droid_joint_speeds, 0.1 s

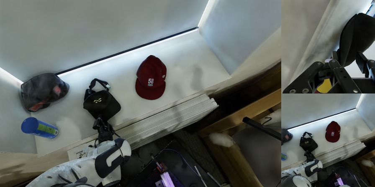R joints 41 34 -29 -146 -146 123 -109, 531 -54 40, 86 -37 -36, 48 33 81, 38. Camera 224 -66 900, 30 -26 -92, -66 -75 0

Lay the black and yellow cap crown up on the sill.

[-0.05, -0.01, 0.04, -0.01, -0.01, -0.02, -0.02, 0.57]
